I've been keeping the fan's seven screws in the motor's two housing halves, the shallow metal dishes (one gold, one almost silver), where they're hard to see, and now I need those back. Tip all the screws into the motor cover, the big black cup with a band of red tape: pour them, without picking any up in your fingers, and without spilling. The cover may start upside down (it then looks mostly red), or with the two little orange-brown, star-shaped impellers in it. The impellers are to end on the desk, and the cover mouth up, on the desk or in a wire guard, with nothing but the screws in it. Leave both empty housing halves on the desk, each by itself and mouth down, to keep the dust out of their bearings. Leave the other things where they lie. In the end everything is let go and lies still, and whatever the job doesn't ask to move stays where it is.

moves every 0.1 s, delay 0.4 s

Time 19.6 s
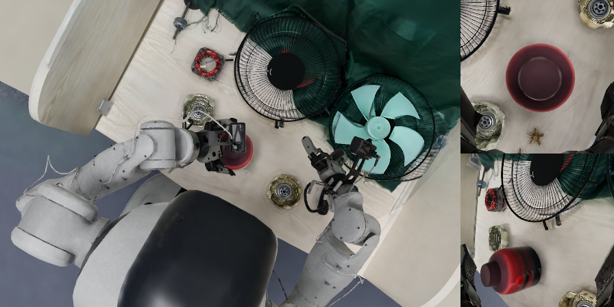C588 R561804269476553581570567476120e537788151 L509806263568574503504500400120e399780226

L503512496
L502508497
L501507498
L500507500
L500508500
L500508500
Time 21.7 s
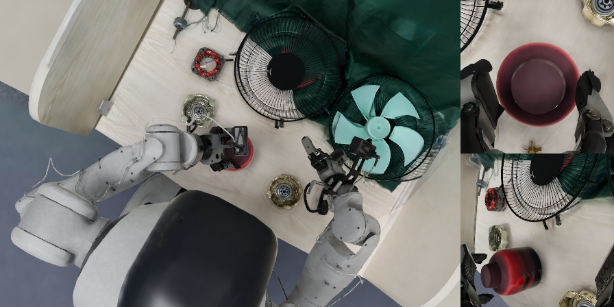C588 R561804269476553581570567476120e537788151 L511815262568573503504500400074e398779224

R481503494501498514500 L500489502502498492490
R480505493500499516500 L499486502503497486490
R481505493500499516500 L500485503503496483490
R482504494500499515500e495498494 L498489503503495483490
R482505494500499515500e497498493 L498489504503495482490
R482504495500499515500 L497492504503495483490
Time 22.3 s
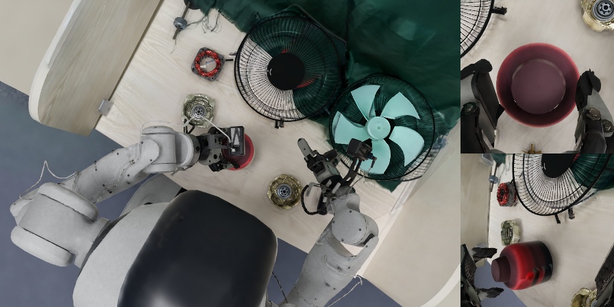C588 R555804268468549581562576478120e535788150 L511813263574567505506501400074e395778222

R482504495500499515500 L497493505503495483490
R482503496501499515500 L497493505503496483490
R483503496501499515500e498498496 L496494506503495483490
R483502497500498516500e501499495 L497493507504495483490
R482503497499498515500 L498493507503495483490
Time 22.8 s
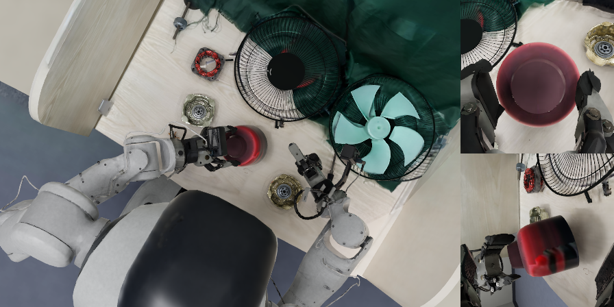C588 R546805265455537581539590481120e531787148 L511807265591539515515504401074e387772214

R482502498500498515500 L498493507503495482490
R482500498501499515500 L498493507503495482490
R483500499501499515500e499499498 L499493507503495482490
R483500500501498516500e502499497 L500492507504496482490
R490503499499498508500 L501495504502498490490
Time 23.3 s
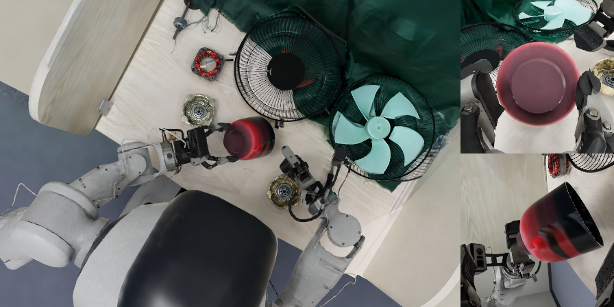C588 R537806264444522580514598483120e529787147 L509803268597509524524504403074e386771210

R491501500500499507500 L501495505502497491490
R490498501501499509500 L500491505503497488490
R489499501500499510500e502500499 L501493504502497489490
R494499501500500505500e507500496 L501495504501498493490
R495501500500499504500 L502494503501498493490
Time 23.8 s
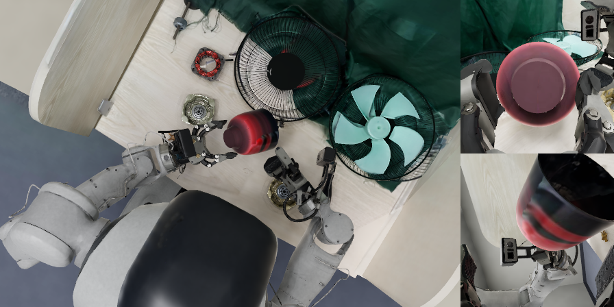C588 R529805263439507579491598485120e527787147 L507801270593481530531501405074e392775210

R493500500500499506500 L501493503502498492490
R493500501501499507500 L501493503502498491490
R492498502501499507500 L501493503502498491490
R494498502500500505500e505500499 L502494503502498493490
R497498502e506500498 L502495502501499496490
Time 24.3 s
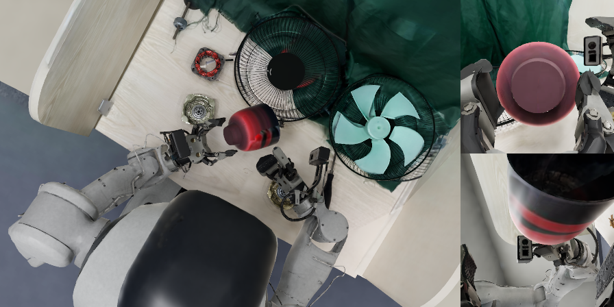C588 R525805263438499578479597485120e528786147 L507799271589467533535499406074e397777211

L502496501
L501495501
L501495501
L501495501
L501496501
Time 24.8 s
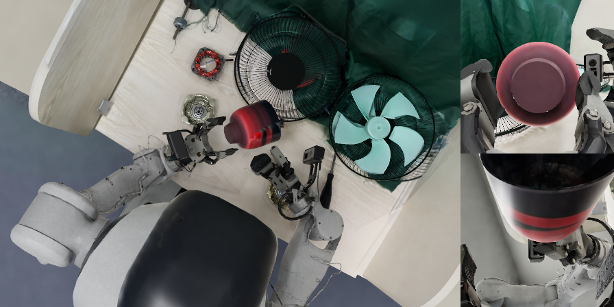C588 R523804264438494578472595485120e528787147 L506799272585460534536497407074e400779212

L501497500
hold
hold
hold
hold
R495502510
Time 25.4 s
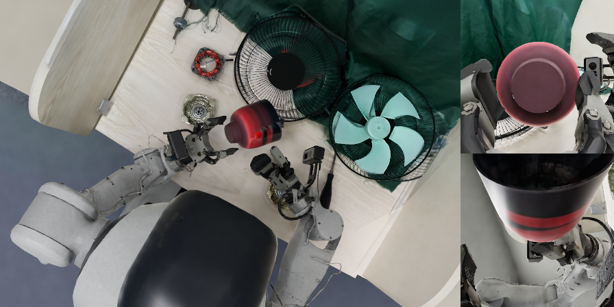C588 R523804264438494578472595485120e528787148 L507798272585459534536497407074e401779212

R491503519
R491501520
R494500517
R495500515
R496498513
R497498511
R498499508
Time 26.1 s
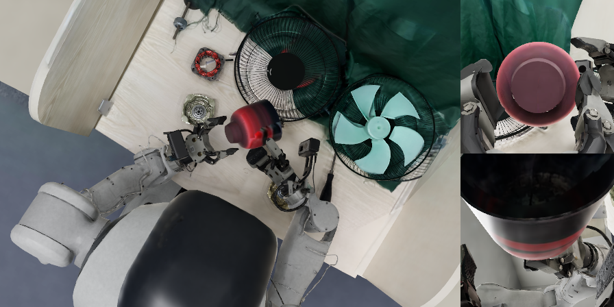C588 R520806270438494578472595485120e528788152 L507798272584459534536497407074e401779212

R498499507
R498499507
R497499508
R497499508
R498499506
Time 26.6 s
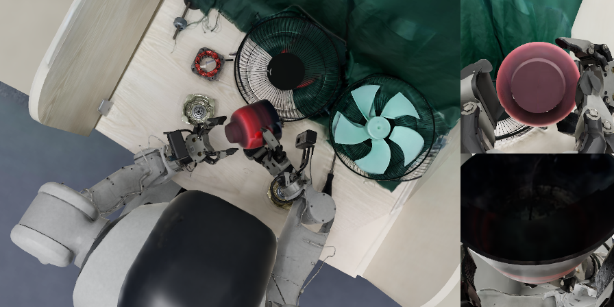C588 R519806275438494578473595485120e528789155 L507798272584459534536497407074e401779212

R500499504501500500460
R501499502501500500460
R500499501500500500460
R500499501500500500460
R500499501500500500460
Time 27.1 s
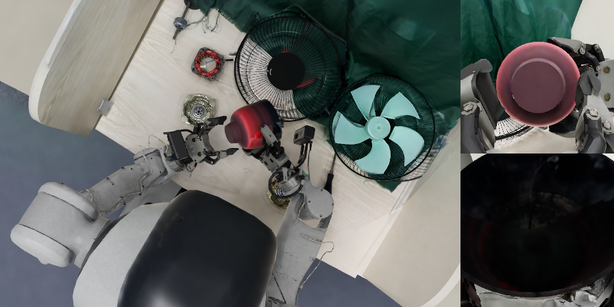C588 R518806277438494578473595485109e528789157 L507798272584459534536497407074e401779212

hold
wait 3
L500500500500500500540
L500500500500500500540
L500501500500500500540
L500501500500500500522
